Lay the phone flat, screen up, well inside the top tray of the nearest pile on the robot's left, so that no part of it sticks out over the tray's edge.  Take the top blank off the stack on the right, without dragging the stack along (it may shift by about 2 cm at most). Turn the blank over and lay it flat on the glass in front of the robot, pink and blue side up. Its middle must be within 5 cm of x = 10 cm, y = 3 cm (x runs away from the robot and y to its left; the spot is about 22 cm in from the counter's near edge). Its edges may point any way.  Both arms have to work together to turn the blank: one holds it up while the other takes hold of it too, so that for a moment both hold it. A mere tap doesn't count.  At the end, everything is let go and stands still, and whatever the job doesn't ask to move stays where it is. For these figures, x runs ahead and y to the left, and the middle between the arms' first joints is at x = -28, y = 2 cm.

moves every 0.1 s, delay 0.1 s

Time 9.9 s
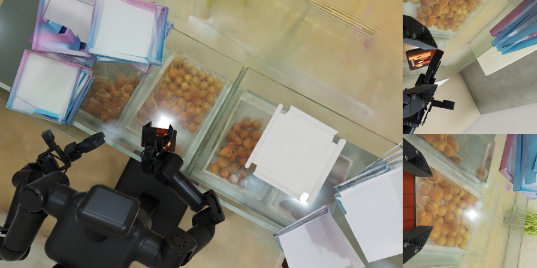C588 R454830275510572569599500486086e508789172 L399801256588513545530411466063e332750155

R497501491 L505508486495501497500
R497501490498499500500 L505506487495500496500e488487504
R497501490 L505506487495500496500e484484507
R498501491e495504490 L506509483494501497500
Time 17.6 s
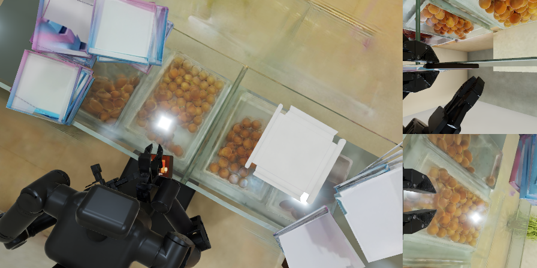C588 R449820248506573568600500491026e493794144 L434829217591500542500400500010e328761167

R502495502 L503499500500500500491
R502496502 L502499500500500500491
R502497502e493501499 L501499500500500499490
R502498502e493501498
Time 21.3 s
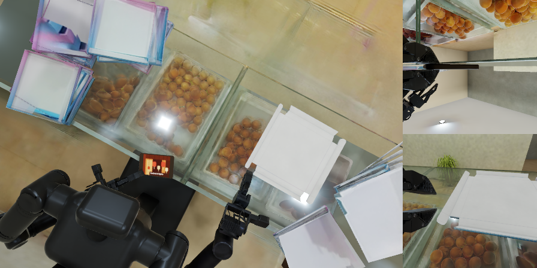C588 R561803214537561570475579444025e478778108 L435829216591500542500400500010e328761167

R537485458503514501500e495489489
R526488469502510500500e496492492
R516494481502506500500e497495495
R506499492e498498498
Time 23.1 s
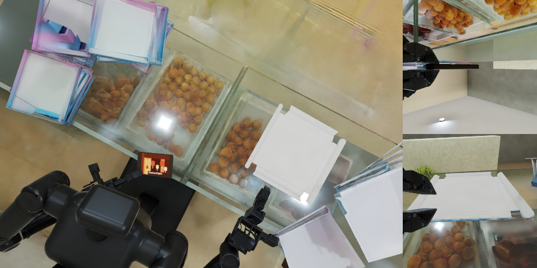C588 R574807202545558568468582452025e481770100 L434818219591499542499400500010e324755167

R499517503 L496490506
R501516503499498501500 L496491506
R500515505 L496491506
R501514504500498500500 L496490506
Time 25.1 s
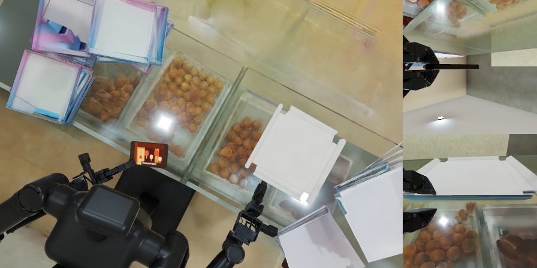C588 R575826205541559570471581449025e488770101 L431802230591499542499400500010e315745172

R500502501 L498498502e500496497
R500502501 L499499501e501496497
R499502502 L498499502
R499502502 L498498502
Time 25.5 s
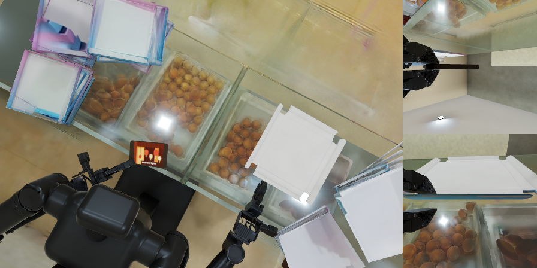C588 R575826205541559570471581449025e488770101 L430800231591499542499400500010e315744172

R500503502 L498498502
R500503501 L498498502
R500502501 L498499502
R500502501 L499499501
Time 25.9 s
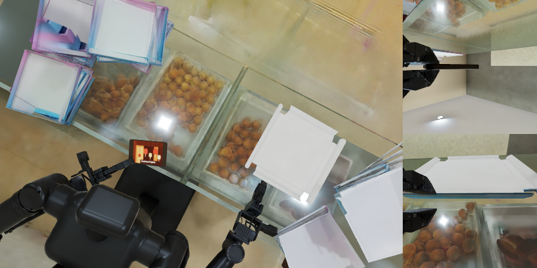C588 R575827205541559570471581449025e488770101 L430799233591499542499400500010e315743172

R499502502 L499498501
R499502502 L498498502
R500502502 L498499501
hold
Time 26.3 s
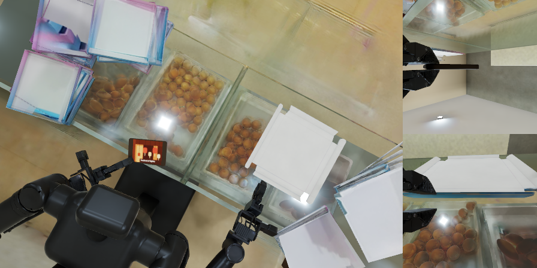C588 R575827205541559570471581449025e488770102 L430798233591499542499400500010e314743173

hold
L499502499
hold
hold
hold
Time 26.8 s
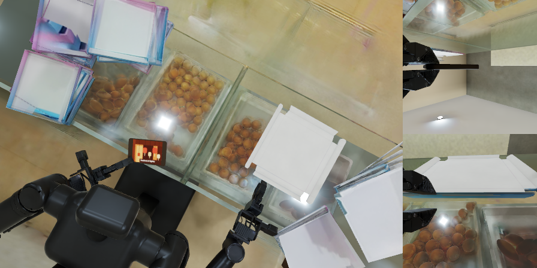C588 R575828205541558570471581449025e488770102 L429798233591500542500400500010e314742173

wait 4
L497500504500499501490e500498499
L489501516499495502490e500495498
L478500531499490502490e500492496
L465500545499485504490e500488494
L452499554498481505490e500483493
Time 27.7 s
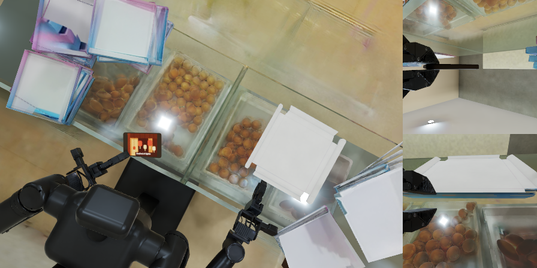C588 R575828205541558570471581449025e489770102 L420799245584504553503400503010e314739172

L440496558498479506490e500479493
L430494559498478507490e500476492
L421490558498476507490e501473492
L416486553498476507490e502471493
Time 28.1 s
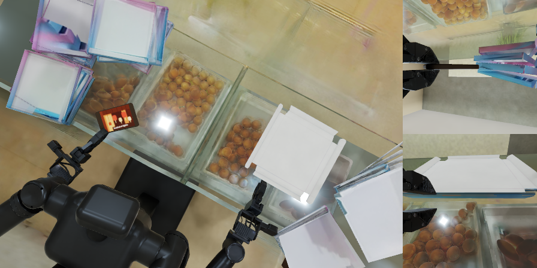C588 R575828205541558570471581449025e489770102 L391796270561513578509401509010e314730169

L414481546498477507490e503468494
L415477540498477508490e503467495
L420474532498479508490e504466496
L428472524498482507490e506467497
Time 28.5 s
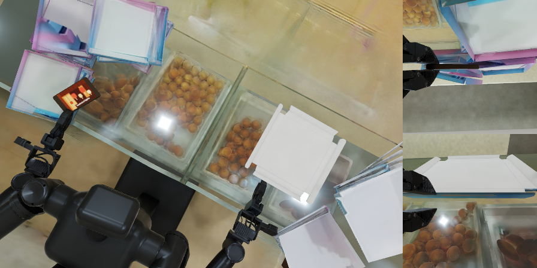C588 R575828205541558570471581449025e489770102 L356788288530521593513402518010e315718168

L435472519498483506490e506468498
L445472514498485505490e506471499
L457475510498489505490e507474500
L466479506498491505490e506479500
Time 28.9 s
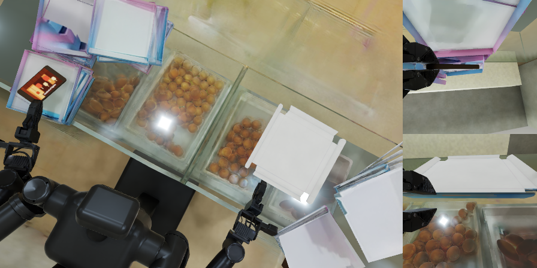C588 R575828205541558570471581449025e489770102 L333778294507526596514404525010e317707167

L476485504499493503490e505485500
L487490502500497502490e503491500
L495495501e502496500
L497498500
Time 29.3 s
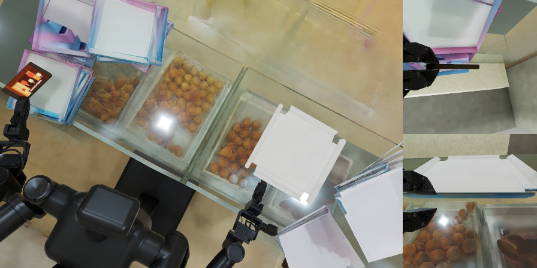C588 R575828205541558570471581449025e489770102 L326774295501527596516405527010e318702167

L498499500
L498499500
L498499500
L498499500
L498499500
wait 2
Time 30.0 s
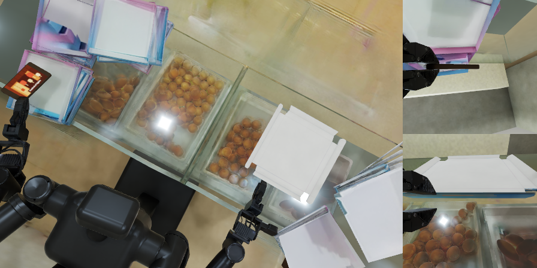C588 R575828205541558570471581449024e489770102 L326774295501527596516405527010e318702168

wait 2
R501501501 L500501500
R502502503 L500504500
R503503505 L500509500
R503503506 L501512501
R503503506 L502514501
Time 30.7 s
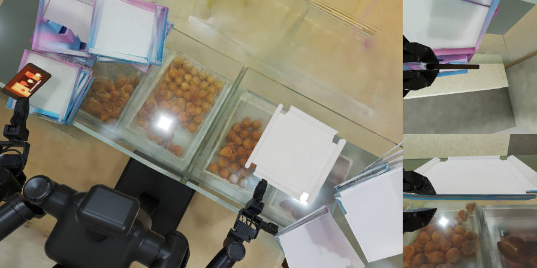C588 R577828208541558571472582449024e490771103 L325776295500527596516405527010e317703169

R503503505 L502515501
R502503505 L502515501
R502502505 L502515501
R502502504 L502515501
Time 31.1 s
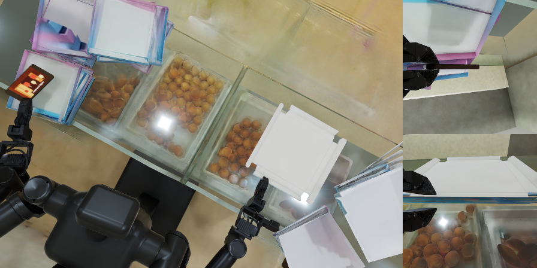C588 R578828210541558571472581449024e492772104 L325782295500527596516405527010e314707171

R502503503 L502515501
R501503501 L502515501
R499502499 L502515502
R499502498500500501476 L502515502
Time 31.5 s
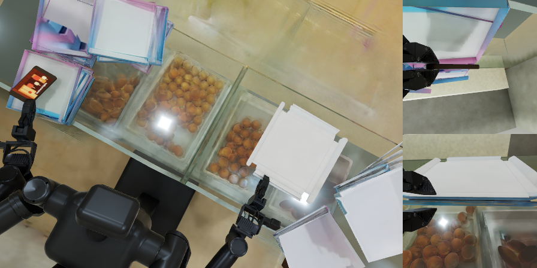C588 R579828211541558571472582449024e493773105 L325788295500527596516405527010e311711174

R499503498500500501476 L503514501
R500500500500500500485 L503514501
R501498500500500500493 L502515502
R501498500500500500493 L502514502
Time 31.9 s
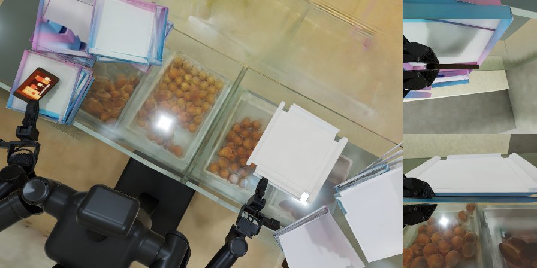C588 R578829211540559570471581449009e493773105 L325794295500527596516405527010e309715176

R501498500500500500493 L502512501
R501496500502500499493 L502509501
R500494500503500498493 L502508501
R500489499505500497493 L502506502499500499490
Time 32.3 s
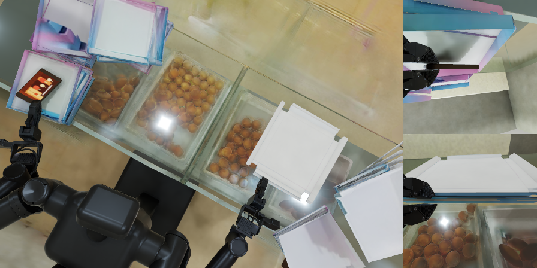C588 R578829211540558571472582450008e492773105 L325798295500527596516405527010e308718178

R501484498508500495493 L502505502498500499490
R502482497509500494493 L502504502494499499507
R502483496509501495494 L502504503491499498500
R503482496509501495494 L502506502488499497514
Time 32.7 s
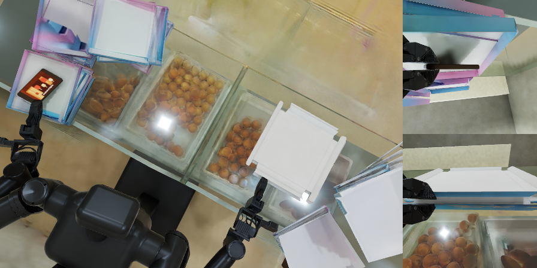C588 R577823211543546578477589460006e488772104 L326799297500534594514407533011e308718179

R502482496509501494495 L500508501486498497500
R502482496509501494495 L501504503487498498507
R502483496509501495496 L502503504487499498500
R503483496508501495496 L502503504487499497506
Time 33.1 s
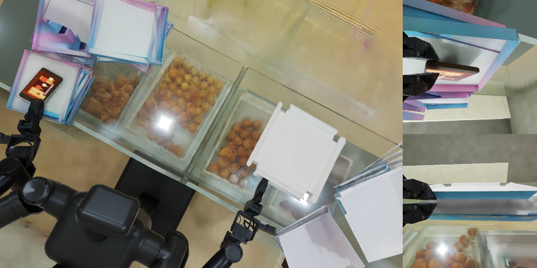C588 R577817210546532583484595472004e485772103 L325803297499553585509415553022e308714180

R502484496508501495497 L502503504488499497507e500506498
R502487496506500496497e500495495 L502503505488499497513e500513497
R503490496504500497497e503493494 L501501507489498497509
R502493499502501497514 L501501506489498497512
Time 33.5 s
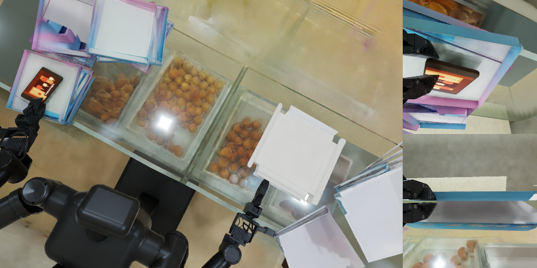C588 R577813209547523585489597480003e483772102 L325805298499568573503427568034e307716181

R501495500 L502502505489499497508e497518504
R501494502501502496500 L501501502493500499507e501522495
R502493502501503494496 L502498501498499498500
R501492504501505495500e494501500 L502500494
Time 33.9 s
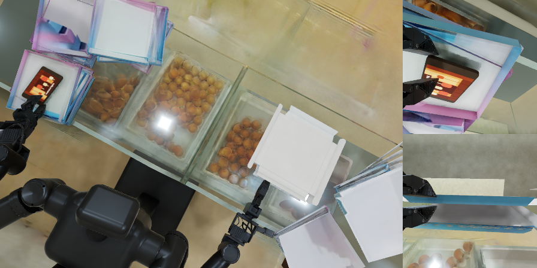C588 R577814209551522583493598479013e481772102 L325806298500576565501435576043e307721181

R502491504500507495500e493500500 L502500491
R499490505499509495500 L501500490e509514482
R500489505499514496505 L501501489e510517480
R501486507500517496506 L502496493
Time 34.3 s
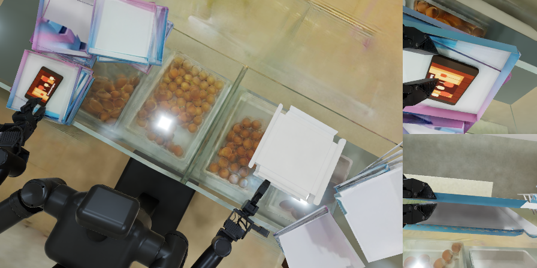C588 R578813209565521573496597476007e477775105 L325806294500576564501436576043e309723176

R501484508501517496500e488514516 L502493495
R501485508501517497500e496514517 L501490497
R499487510499516497500 L501488498e507511489
R501487509500517496500 L501487498e508514488
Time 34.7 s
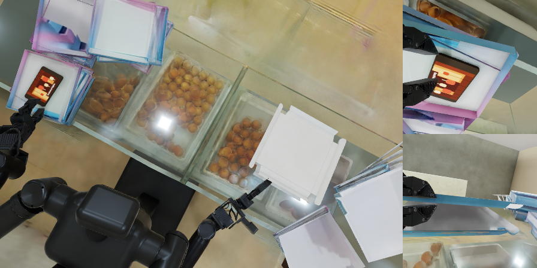C588 R579810210583520553494596473012e471782114 L325802293500577563501437577043e312724172

R502487508500518496500e499523537 L502485502502501500500
R503490507500517497500e507520535 L504486501504504501500
R502489510500514496500 L505487499505505501500
R502492506500511497500 L504488498507507501505e513503482
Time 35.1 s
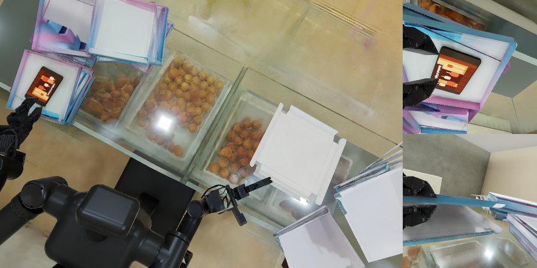C588 R580806211594516530493596472012e470790127 L327795294503573568505432573043e315726167

R502495504501508498500e512508518 L505489498509509502505e514501482
R503496501501504499488e520503503 L502489499509508501507
R502495504501500499488 L504491497508508501505
R502496500501500499494 L503490498509508503506
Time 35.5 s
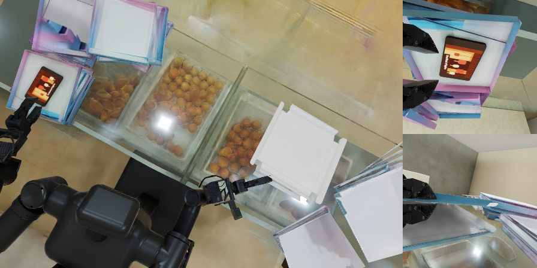C588 R580806213596515524492596472003e473793133 L330789294511562577517422560050e319725161

R502497499e519498493 L504490497509509502500
R502495499e525497491 L504491497508509502505e502483498
R502493501502499498500 L502490498508508502500e499481501
R501495501 L503498497503505502500
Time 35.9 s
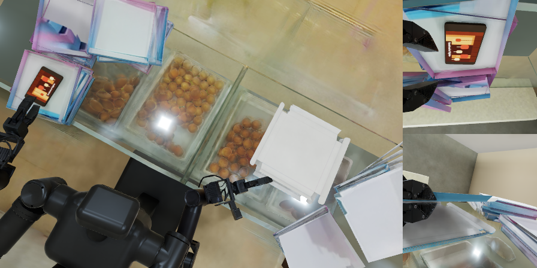C588 R580805213596514524493596474003e479792131 L332783294521550584527415545056e321722159

R501491499503500498498e517498496 L502497498504505502500
R502486499505501497498e521497495 L506491499508508501500
R501481503506496496498 L504490498509509502506e498490503
R499482503506493497498 L505489499509509502506e496488505
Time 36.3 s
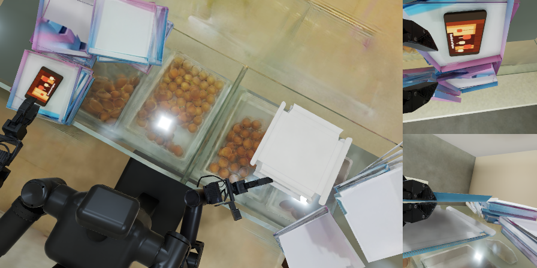C588 R580802213596510527496598479003e484790127 L334779294528541587533411531058e321720159

R497483501503489498498 L506492498507510502507
R496483501501485498498e522472458 L506490499508509502505
R496482500501483498498e524465455 L505490500509508502505
R495483501500483499498 L506490501509509502500e495498507
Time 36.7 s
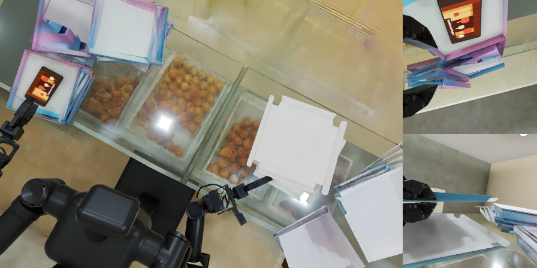C588 R577797215588508547500598482003e490782115 L337774293539531587540409515065e320718161

R498486499500488498498 L504493501506506501500e494494508
R500488498500492498498 L503498500502504501500
R501492498500497499498
R502491499
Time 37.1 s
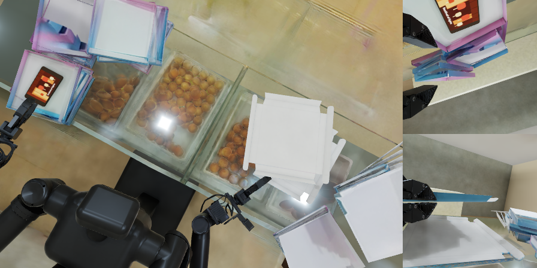C588 R576795215581508558503598481003e495773106 L338772294545526586541409506067e318717163

R502493500
R501493500
R501493500
R502494500
R502494500
R502494500
R502494500
R502494500
R502494500
R501495500
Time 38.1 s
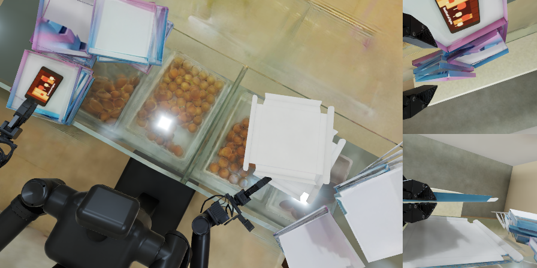C588 R576794215581508558504598481003e495772105 L338772294545526586542409506067e318717163

R501497500
R501498500
hold
hold
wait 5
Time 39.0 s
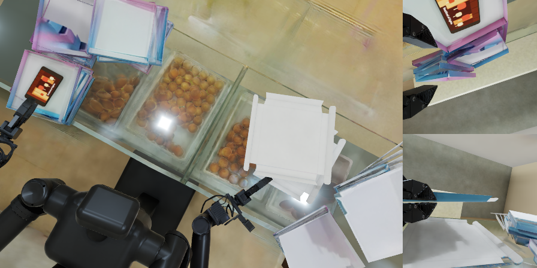C588 R576794215582507557504598482003e496772106 L338772294545526586542409506067e318717163

hold
R500496502500499499498e502499499
R502486510500496494498e509496500
R504473521500491488498e519493501
R504460531499487482498e529489503
R501449539499484477498e537485505
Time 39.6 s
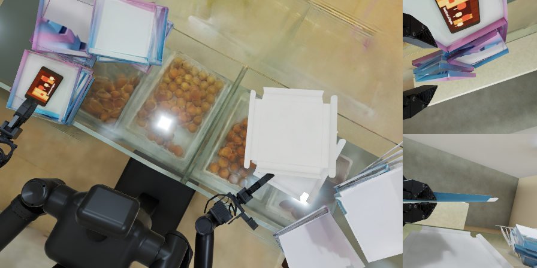C588 R577783223574495567521596484003e503769107 L338772294545526586542409506067e318717163

R493440547499480472498e544480509
R483435552498477469498e548474512
R472433555498474467498e551468516
R459435555498472465498e552461521
